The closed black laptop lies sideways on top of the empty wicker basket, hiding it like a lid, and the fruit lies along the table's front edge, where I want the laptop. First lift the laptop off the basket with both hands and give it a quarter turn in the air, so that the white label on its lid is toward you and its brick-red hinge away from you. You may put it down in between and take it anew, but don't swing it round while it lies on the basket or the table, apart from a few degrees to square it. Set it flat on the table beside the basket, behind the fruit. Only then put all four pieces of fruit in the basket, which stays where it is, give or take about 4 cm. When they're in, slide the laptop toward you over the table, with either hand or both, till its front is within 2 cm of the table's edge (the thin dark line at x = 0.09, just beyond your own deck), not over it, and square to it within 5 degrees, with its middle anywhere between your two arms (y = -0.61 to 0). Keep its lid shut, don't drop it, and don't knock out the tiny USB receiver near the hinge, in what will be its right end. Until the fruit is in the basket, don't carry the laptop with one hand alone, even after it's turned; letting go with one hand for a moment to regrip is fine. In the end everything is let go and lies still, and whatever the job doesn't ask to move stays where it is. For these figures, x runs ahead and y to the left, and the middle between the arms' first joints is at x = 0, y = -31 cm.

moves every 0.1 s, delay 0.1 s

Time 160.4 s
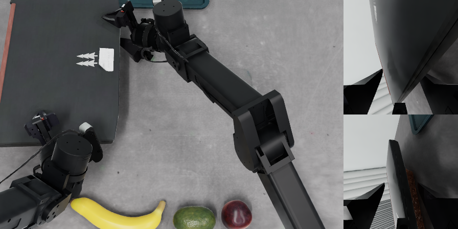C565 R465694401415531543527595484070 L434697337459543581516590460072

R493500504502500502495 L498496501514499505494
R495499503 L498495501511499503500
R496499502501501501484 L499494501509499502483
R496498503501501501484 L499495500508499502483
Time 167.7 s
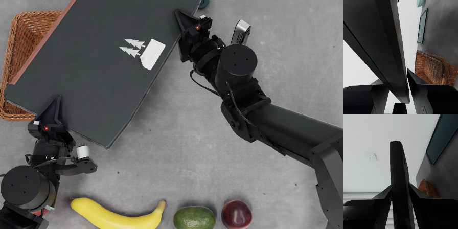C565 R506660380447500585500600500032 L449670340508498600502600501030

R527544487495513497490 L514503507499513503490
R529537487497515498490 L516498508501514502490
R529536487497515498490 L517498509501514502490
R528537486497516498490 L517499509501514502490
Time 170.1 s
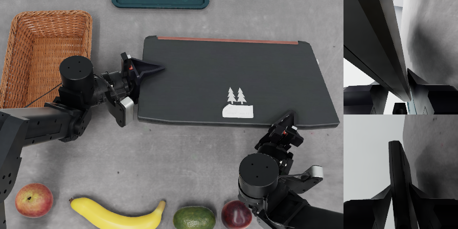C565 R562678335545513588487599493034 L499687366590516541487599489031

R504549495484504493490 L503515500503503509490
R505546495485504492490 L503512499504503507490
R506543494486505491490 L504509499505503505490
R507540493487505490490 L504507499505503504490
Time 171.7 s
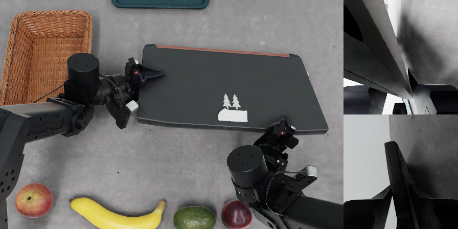C565 R561688337544525586474595485033 L498696368586529541472596490035

R508529491486501486490 L504502494497502499490
R507526492487500488490 L503501495497502499490
R506521493489499491490 L502498497497501498490
R504515495492499494490 L501496499498501498490
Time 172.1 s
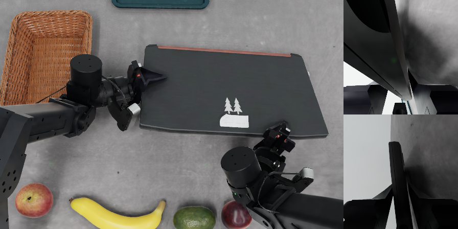C565 R562692336548526584482596480030 L499698366587531539470595490035

R502511496494499496490 L500495501
R502510496495499497490 L499494502
R501507497497499498490 L499494503
R501506498497499499490 L499494504
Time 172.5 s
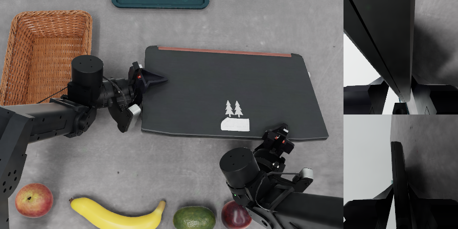C565 R563694335549527583485596477029 L499699365587532538471595487034

R501505498 L499494504
R501507499496499500507 L499497504501499501490
R501510499494499502500 L500501504501499504490
R501510500493499504514 L500503503499499506514
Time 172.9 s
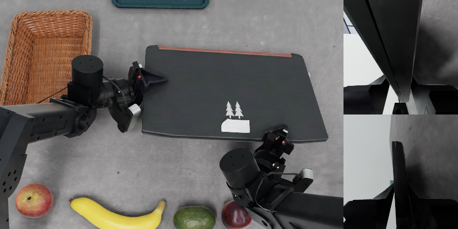C565 R563696335548530582486595473029 L499699365587532537471595487033

R501505502495501505508 L499506504498498508500
R502502502495502504512 L500507502497499509511
R503501502495502504506 L501500502498501507500
R503499503496502505514 L501497503500501507508
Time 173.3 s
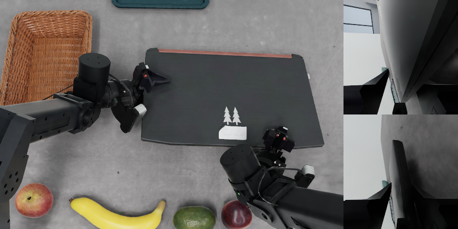C565 R563700335545541579482591463044 L500703366583543537461590481048

R503500503495502505510 L501496502499502507508
R504501502494502505516 L502496501498502507515
R504502502493502505510 L502497500497501507510
R504503501493502504516 L502499499496501507516
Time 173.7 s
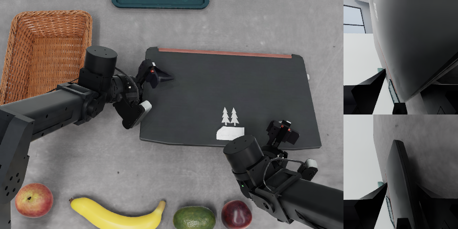C565 R563700336543551575475586456064 L500704367577552536452585481064

R503503501493502504511 L501500498495501507510
R502503500493501505514 L500500497494501507512
R501503500493501506508 L498503496494501508507
R501503496493500506505 L496504494493502507505
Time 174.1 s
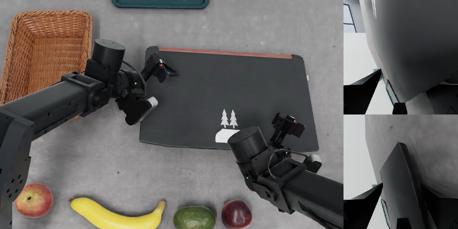C565 R564702335541560569471580448084 L500704368571561535443579478083

R499502494493500506500 L495504492493502507500
R498501493494500506500 L494502491493502506500
R497501493494500506500 L494502491494502506500
R496500494495501506500 L495501490494502505500
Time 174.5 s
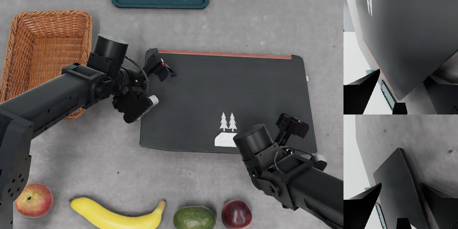C565 R565704332539568562468573440088 L497706368564569533435572475088

R496499496496501506500 L495501489493502504500
R495500494496500506500 L494500487493502504500
R494501492495500506500 L495500486492502503500
R491502489494499506500 L494498484493503502500
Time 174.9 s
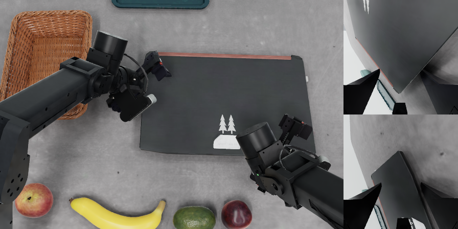C565 R565702330537572559464570438088 L494706368558575532430566473088

R489505484493499506500 L493499481492503502500
R489494482490498506500 L489488479487499505500
R491482483488498507500 L484481476480495509500
R489475480485498509500 L481483472476489511500
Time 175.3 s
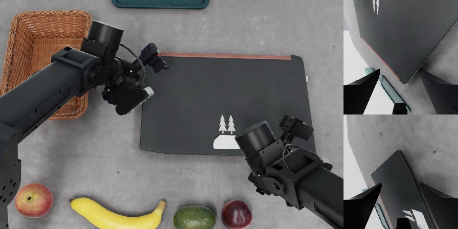C565 R563697328534575557461566436088 L492696369556576533429565473087

R488477475482497510500 L479492468474486511500
R486486471482493509500 L481505456472486510500
R484493470485489509500 L483508448472486509500
R483499471487485508500 L485509443474488508500
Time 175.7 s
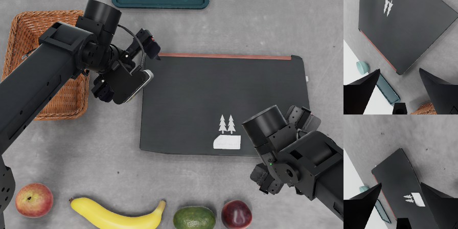C565 R559686323524584549458555428088 L487686363546584528431554452087

R483499474488483507500 L486511442476489508500
R483501475488483506500 L486513441477491508500
R483501476489482506500 L487512441479491508500
R483502476489482506500 L486512441480491508494
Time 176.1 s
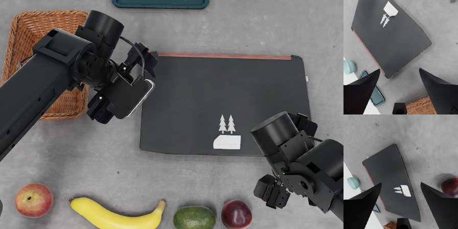C565 R555683316509589545470546416087 L485684347539590519437541435087

R482503475489482506500 L486512442480491508494
R482504475488483505500 L485513443480490509495
R482504475488483504500 L484514442481489510500
R483504474487483504500 L483514442481488511500
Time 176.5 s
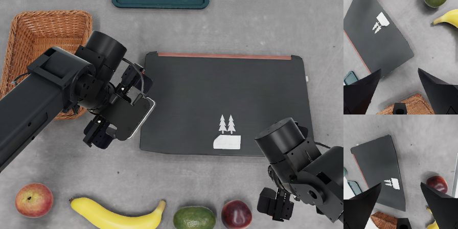C565 R551682311500592540484539409087 L483683334535593513442532425081

R483504473487483503500 L483514443482487512500
R483505472486483502500 L482514443483486512500
R483505472486484502500 L481514443483486513500
R483505472486484501500 L480514444484486513495
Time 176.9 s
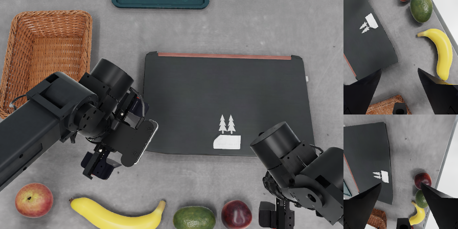C565 R546682305492595530501530405087 L481684319527596509452521415080

R484505472487484500500 L479515444485486514495
R489505479490489501500 L482513458488490511500
R491505480490491500500 L482512462489491511500
R490504480490491500500 L481513462490491511500
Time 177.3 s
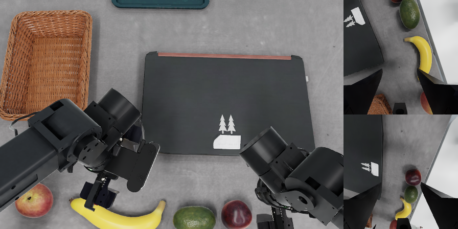C565 R542683299490597521517522404087 L479685306519598506465512407076

R490505478489490500500 L481513460489491511500
R493504483491493500500 L482511469490494510500
R494504484492494500500 L483511473491495510500
R494503484492495500500 L483511473492495510500
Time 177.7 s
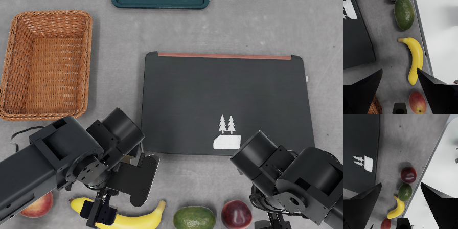C565 R540684296491598515526517405087 L479686300515599505471509405076

R494503484492495500500 L482511472491495510500
R495503485492496500500 L482510474491496510500
R496503485493496500500 L482510475492497509500
R496503485493496500500 L482510476492497509500
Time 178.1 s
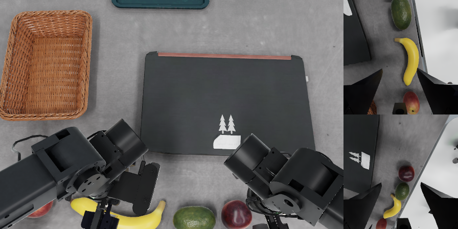C565 R539684294491599513531515406087 L478687296513599505476508403076

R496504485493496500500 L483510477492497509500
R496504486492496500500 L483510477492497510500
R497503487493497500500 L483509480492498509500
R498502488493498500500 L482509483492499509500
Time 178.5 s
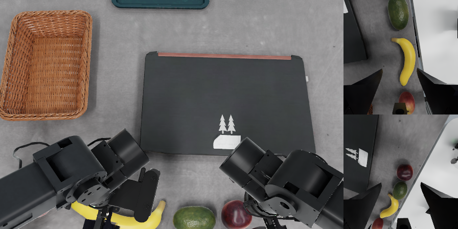C565 R537684293492599511535513407087 L478688293511599504479507403076

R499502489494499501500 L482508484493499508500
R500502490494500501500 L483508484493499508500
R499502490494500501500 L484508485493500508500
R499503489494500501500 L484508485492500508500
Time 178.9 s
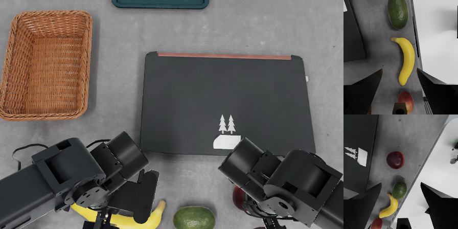C565 R537684292492599510535512407087 L477688292510599504479506402076

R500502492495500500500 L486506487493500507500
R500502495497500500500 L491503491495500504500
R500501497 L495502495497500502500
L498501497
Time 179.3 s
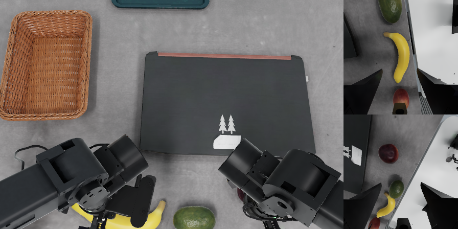C565 R537685290492599506535509407087 L474689289505600499479500402076

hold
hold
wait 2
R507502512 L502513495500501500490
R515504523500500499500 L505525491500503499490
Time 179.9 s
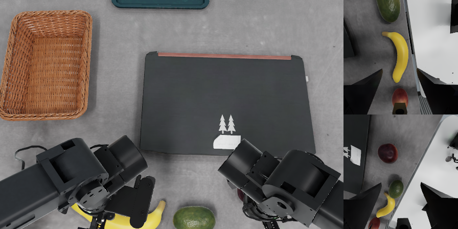C565 R538685291492599506535508407087 L474690289504600497479498402074

R518507530 L506532492500503498492
R516508531502497499500 L508532496501502497500
R514514529503497500500 L506530500501501498500
R513519527503497500500 L505527502
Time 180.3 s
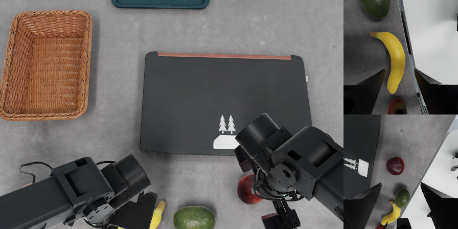C565 R545689302494600506534507406087 L474704285504600496476497403065

R507523518502498500500 L504526503
R501526510 L504526502
R499526505 L504516502502501498485
R499526505 L504507503502501498485
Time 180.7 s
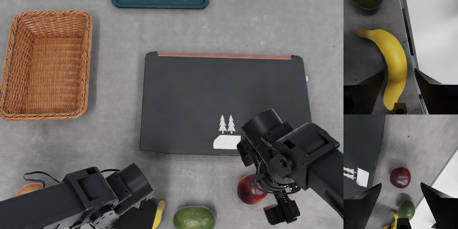C565 R547698305494600506535507407087 L475712285504600496476497403062

R499525505 L503501503501501498471
R498526505 L501500501501500499479
R498516505502499500485 L501500501500500500483
R498507504502499500485 L501500501500500500486
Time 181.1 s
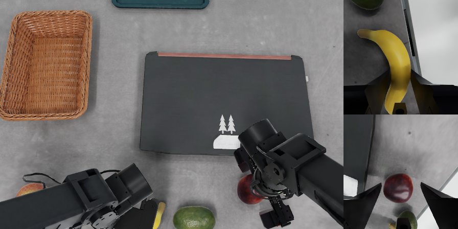C565 R547708305494600506535507407082 L475713286506600497476498403039

R499501504502500500471 L500485503500496499486
R500501503502500500478 L498470506500492498486
R501500503501500500487 L498473505500493498490
R501500502501500499487 L495475506499489498490
